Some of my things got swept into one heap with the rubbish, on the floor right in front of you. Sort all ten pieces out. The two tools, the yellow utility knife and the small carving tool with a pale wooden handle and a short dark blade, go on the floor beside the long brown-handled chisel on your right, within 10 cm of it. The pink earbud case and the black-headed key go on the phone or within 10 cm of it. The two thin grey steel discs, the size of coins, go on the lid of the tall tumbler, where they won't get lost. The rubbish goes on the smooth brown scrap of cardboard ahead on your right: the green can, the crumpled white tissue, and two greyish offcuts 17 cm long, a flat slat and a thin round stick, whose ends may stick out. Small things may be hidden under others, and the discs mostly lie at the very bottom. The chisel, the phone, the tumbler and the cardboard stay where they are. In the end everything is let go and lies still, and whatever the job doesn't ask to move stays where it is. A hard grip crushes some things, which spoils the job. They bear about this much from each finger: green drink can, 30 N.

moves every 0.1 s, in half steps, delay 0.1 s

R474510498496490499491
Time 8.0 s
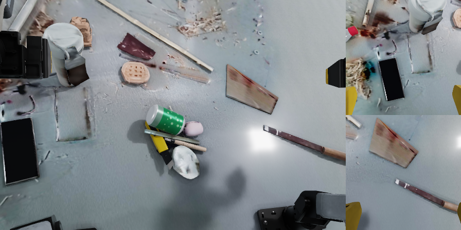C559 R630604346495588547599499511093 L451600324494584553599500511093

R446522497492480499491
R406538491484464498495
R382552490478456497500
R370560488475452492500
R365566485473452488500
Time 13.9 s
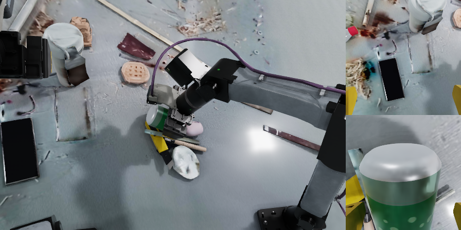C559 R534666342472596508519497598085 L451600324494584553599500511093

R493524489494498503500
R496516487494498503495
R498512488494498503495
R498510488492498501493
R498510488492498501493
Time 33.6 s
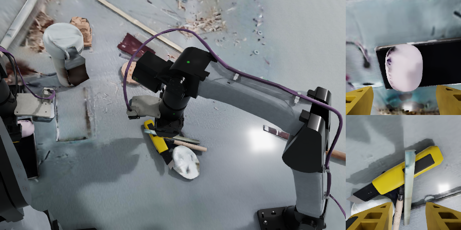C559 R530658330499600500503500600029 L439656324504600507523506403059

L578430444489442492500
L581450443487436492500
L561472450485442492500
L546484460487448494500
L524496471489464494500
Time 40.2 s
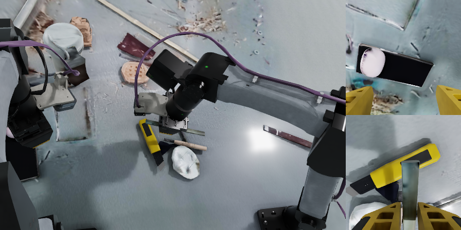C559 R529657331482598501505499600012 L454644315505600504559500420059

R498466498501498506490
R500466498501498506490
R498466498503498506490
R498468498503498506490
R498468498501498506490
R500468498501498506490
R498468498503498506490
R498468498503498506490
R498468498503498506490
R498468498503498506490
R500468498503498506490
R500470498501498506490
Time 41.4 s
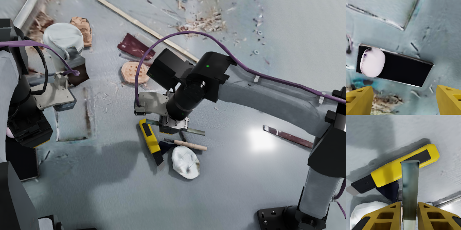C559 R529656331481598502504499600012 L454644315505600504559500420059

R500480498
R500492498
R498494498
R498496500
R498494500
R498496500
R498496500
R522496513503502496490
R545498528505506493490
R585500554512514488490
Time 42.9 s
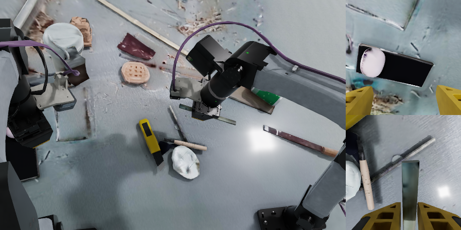C559 R557653346491599514519488598012 L454644315505600504559500420059

R640508612538518477490
R642508613538516475490
R629514607536514477490
R617524601534512476490
R583546586527506482490
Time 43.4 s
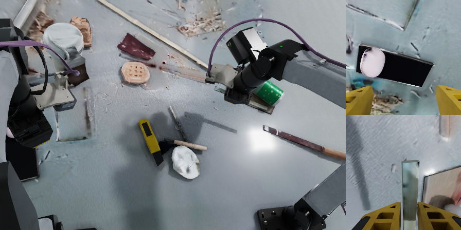C559 R584655364505595529529471591012 L454644315505600504559500420059

R556562576522502485490
R533578565516500488490
R522596560510500489490
R520592545505500491490
R517578535505500491490
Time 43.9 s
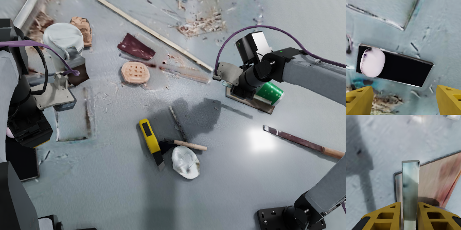C559 R591665374508593536529463589012 L454644315505600504559500420059

R516560529505502493490
R514554528505502493490
R515550520503502492490
R516544512501502492490
R515538506499502492514
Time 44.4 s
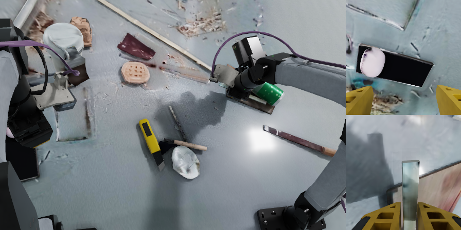C559 R591669378507592539528461588012 L454644315505600504559500420059

R516536504499504492507
R516538502497504492505
R516536502499504492500
R516536502499504492500
R516536502499504492500
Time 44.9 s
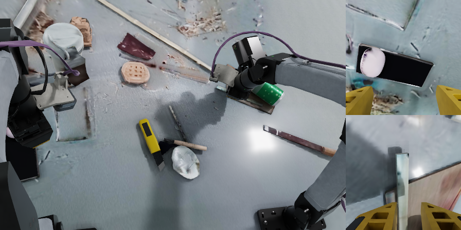C559 R591669378507592539528461588019 L454644315505600504559500420059

R516538502497504492500
R515518494497504492500
R510496485497504492500
R504450468499504492500
R501410452499504492500
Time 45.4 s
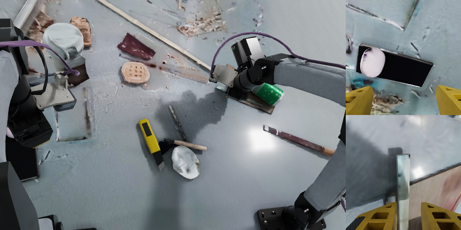C559 R592670377509592537527462588019 L454644315505600504559500420059

R476388422496514497540
R453382403494524501540
R434420376483540504540
R431460355473552504532
R437486344467560506522
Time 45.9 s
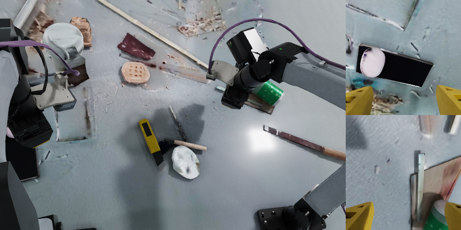C559 R578652360508594533536467587083 L454644315505600504559500420059

R437492344467566507507
R431492345468568512500
R422492346470570514500
R422496346470568516500
R422498350470568516500
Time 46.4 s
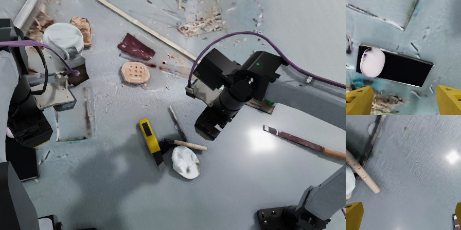C559 R561650330505599515563485576089 L454644315505600504559500420059

R437518374472562514500
R448532398476554511500
R472550438483540506500
R487566466488528500500
R494554483492518499500
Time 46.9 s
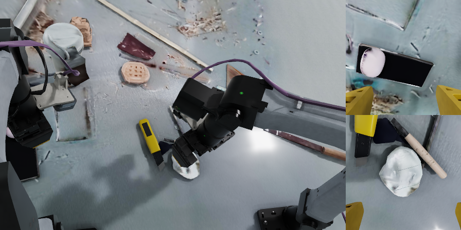C559 R551654312499600504581498559089 L454644315505600504559500420059

R493538491494512499500
R493524493496508499500
R497522492496506497500
R501522490495506495500
R503522490495504493500
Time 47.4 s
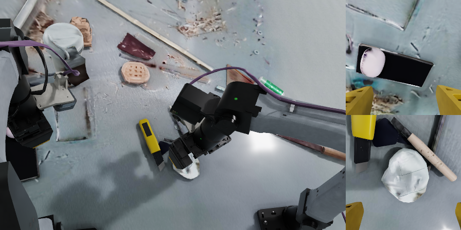C559 R550656312497600504583500556089 L454644315505600504559500420059

R505522491495504493500
R505522491495504493500
R503522490495504493500
R505522491495504493500
R505522491495504493500
R505522491495502493500
R503522490495502493500
R505522491495502493500
R505522491495502493500
R503522490495502493500
R505522491495502493500
R505522491495502493500
R503522490495502493500
R505522491495502493500
R503522490495502493500
R505522491495502493500
R505522491495502493500
R505522491495502493500
R505522491495502493500
R503522490495502493500
R503520490495502493500
R503512492
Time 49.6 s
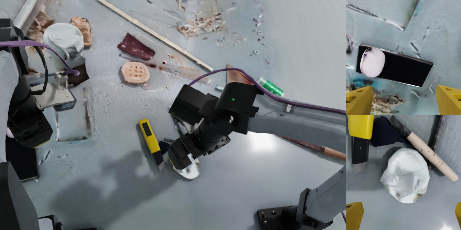C559 R550658312499600502583499555089 L454644315505600504559500420059

R503506492
R503506494
R503506494
R503506494
R497520494
R493536493498498498500
R493550493
R493558495
R492554499
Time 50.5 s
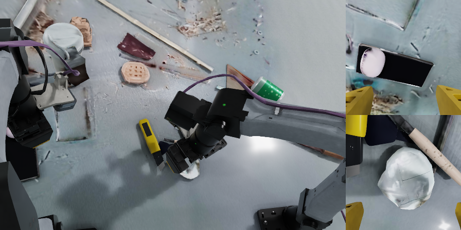C559 R551665310502600501583498556089 L454644315505600504559500420059

R490550501
R490542501
R490534501
R492522501
R492512501
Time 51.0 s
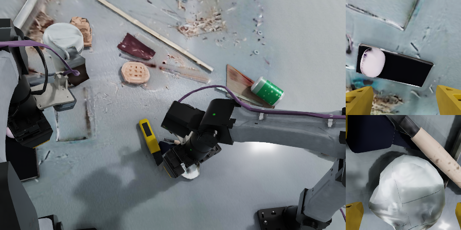C559 R550672311501600501583498556089 L454644315505600504559500420059

R494506499500500502460
R496506497500500500460
R498504498500500500460
R501506496498500500460
R503506496498500500460
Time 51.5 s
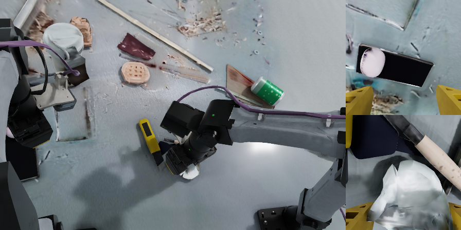C559 R549672311500600502583499556064 L454644315505600504559500420059

R503506496498500498460
R503486494
R503466494
R503432494
R507406493498500498460
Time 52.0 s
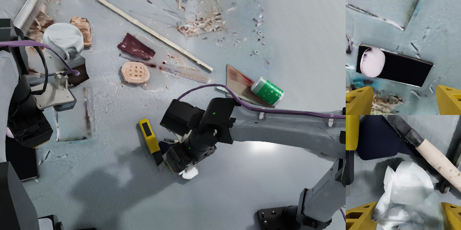C559 R547667312496600504583501556027 L454644315505600504559500420059

R518420486495500491473
R518414488495500493480
R514432490
R516450490
R516464490
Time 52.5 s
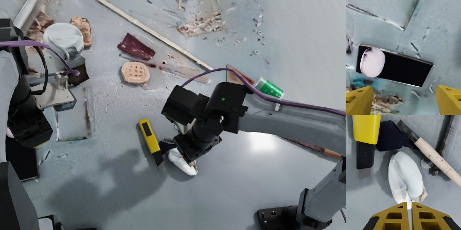C559 R548659312500600502583499556000 L454644315505600504559500420059

R509464493
R505466495
R505466497
R503466496
R503466496
R503466496
R503466496
R503466496
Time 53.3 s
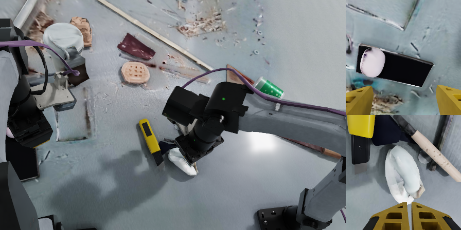C559 R549659311502600500583498556000 L454644315505600504559500420059

R500468498
R500476500
R500490498
hold
hold
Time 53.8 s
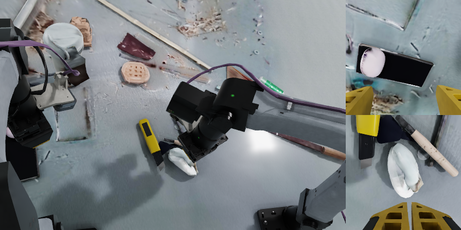C559 R549654311500600501583499556000 L454644315505600504559500420059

hold
hold
R498506500500494500540
R498510498500488500540
R496516497500480500540
R494522497500472500529
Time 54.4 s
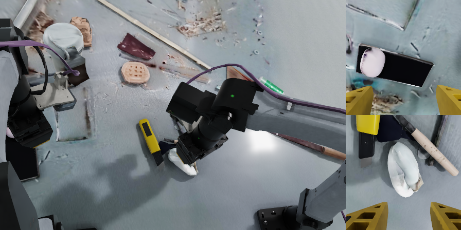C559 R549654310500600501582499558046 L454644315505600504559500420059

R494528497500468500521
R494534497500468500508
R494546499500472500500
R496556501500476500500
R494570501500482500500
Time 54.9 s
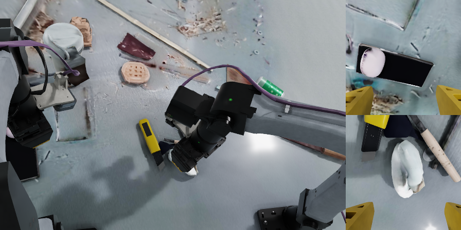C559 R549656310500600501573499568067 L454644315505600504559500420059

R494582503500486500500
R492570503500490500500
R491572505500492500500
R491570505500494500500
R494572503500494498500
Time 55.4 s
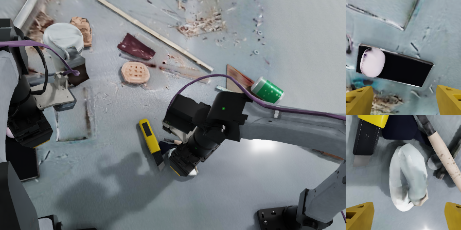C559 R549664310498600502570500571067 L454644315505600504559500420059

R496564501498494498500
R496560501500494498500
R498556502500494498500
R500556500499494496500
R502554500499494496500
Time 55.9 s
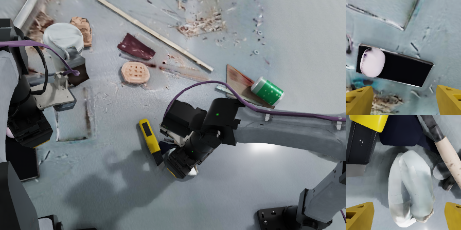C559 R548669310498600502570500571067 L454644315505600504559500420059

R504554501499496496500
R504556501499496496500
R504556501499496494500
R504552501499496494500
R506546501499496496500
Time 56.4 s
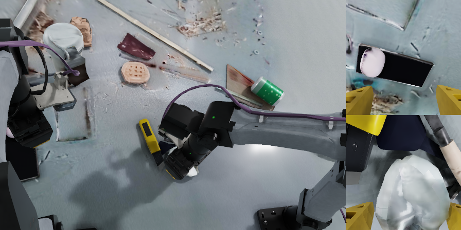C559 R548672310498600502570500571067 L454644315505600504559500420059

R506540499499496496495
R506538499499494496495
R506536499499496496491
R506536499499496496491
R506536499499496494491
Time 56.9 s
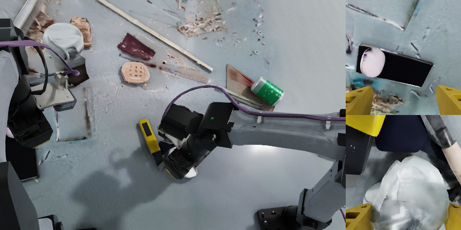C559 R548673310498600502570500571059 L454644315505600504559500420059

R506536499499496494491
R506538499499496496491
R505538497497496495491
R505538497497496495491
R505538497497496495491
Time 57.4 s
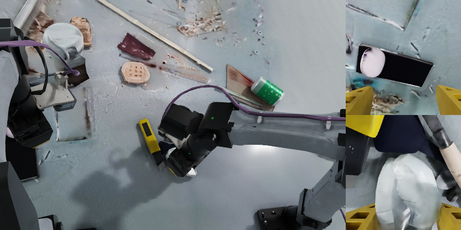C559 R548673310498600503570500571044 L454644315505600504559500420059

R506538497497496495491
R506538497497496495491
R506538499497496495491
R506538499497496494491
R506538499499496494495
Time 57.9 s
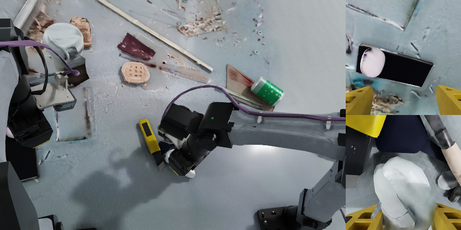C559 R547673310497600502570500571037 L454644315505600504559500420059

R506538499499496494495
R506536499499496494495
R506536499499496494506
R506536499499496494500
R506536499499496494500
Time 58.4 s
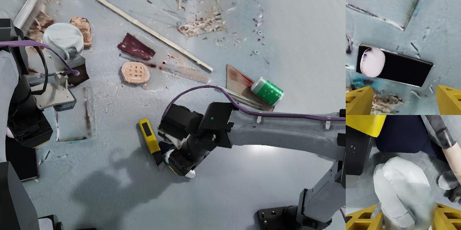C559 R547673310497600502570500571037 L454644315505600504559500420059

R506536499499496494500
R508534499499496496500
R508532499499496496500
R510532497499496494500
R510532497499496494500
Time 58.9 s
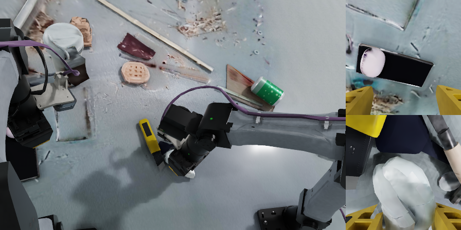C559 R547673310498600502570500572037 L454644315505600504559500420059

R510532499499496494500
R510514497497496494500
R510498497497498494500
R508466499499498494500
R508436499
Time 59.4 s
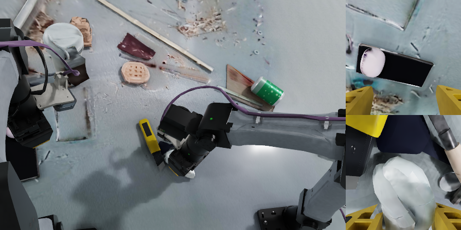C559 R547673310498600502569500572037 L454644315505600504559500420059

R508408501
R508392499
R514396498
R517404496
R521434495
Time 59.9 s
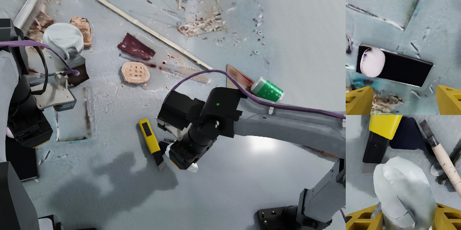C559 R546659311499600501569500572037 L454644315505600504559500420059

R521456495
R519470495
R512472498
R508472499
R506472501
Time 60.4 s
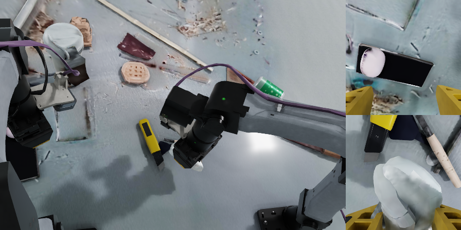C559 R548657310502600500569499572037 L454644315505600504559500420059

R506472501
R506472501
R506472501
R506472501
R504474501
R502480502
R500490502
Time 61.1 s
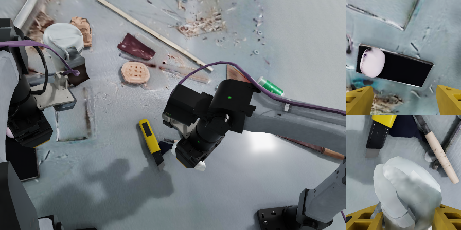C559 R548654310500600501569499572037 L454644315505600504559500420059

hold
hold
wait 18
R515500524
R530500547
R555498582
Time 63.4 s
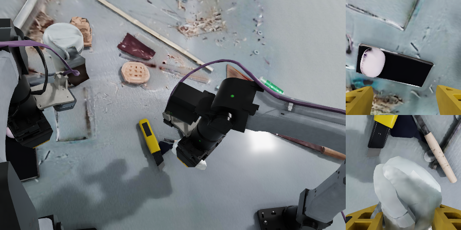C559 R549653312500600501568499573037 L454644315505600504559500420059

R574496607
R588494619
R592494622500492500500
R590492622500488500500
R586492625500486500500
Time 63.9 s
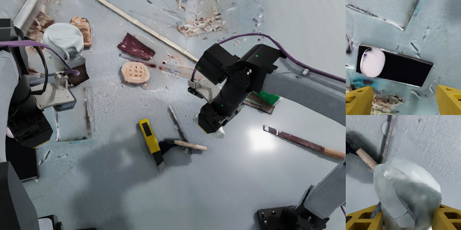C559 R566651338498600502573500569037 L454644315505600504559500420059

R584502625496486497500
R586518621493486495500
R589524617489486492500
R589522615489488494500
R587520617497488495500
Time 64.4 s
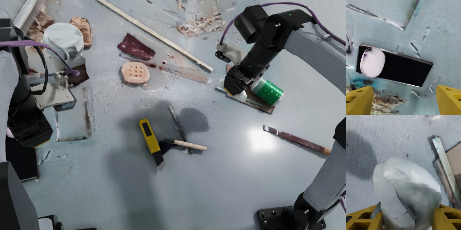C559 R584647367497600505572498570037 L454644315505600504559500420059

R587522615502488498500
R576544593502488498500
R563564581504490499500
R538594550492492497500
R515612538488492496500
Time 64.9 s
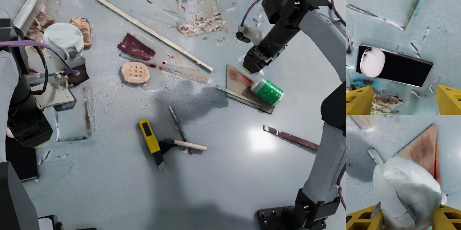C559 R601651385497600508570496571037 L454644315505600504559500420059

R500618528486494496500
R495616520488496498500
R496592516492498499500
R496578512
R497572506
